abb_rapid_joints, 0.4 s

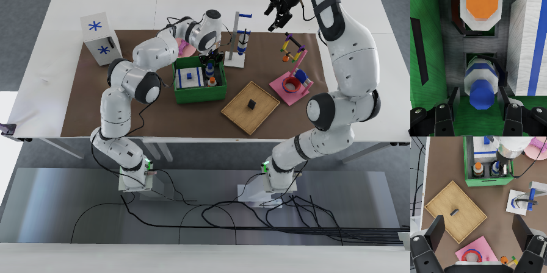R joints 22 -11 -15 -85 24 79 -80, 460 -240 505, -3 44 -90, 100 8 0, 86. L joints -36 27 -9 -86 5 114 131, 543 -15 127, 0 1 -100, -13 99 1, 52. Camera -310 20 1193, 36 -1 -93, 1 -100 1
T_ROB_R: MoveAbsJ [22.3,-10.8,-14.9,-85.2,23.9,79.2,-80.0], vmax, fine, tool0;
T_ROB_R: g_MoveTo 85.6;
T_ROB_L: MoveAbsJ [-35.6,27.3,-8.7,-86.4,4.7,113.6,131.0], vmax, fine, tool0;
T_ROB_L: g_MoveTo 51.9;

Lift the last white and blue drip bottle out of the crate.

T_ROB_R: g_MoveTo 86.2;
T_ROB_L: MoveAbsJ [-35.5,25.8,-8.7,-88.6,4.8,114.7,130.5], vmax, fine, tool0;
T_ROB_L: g_MoveTo 0.0;
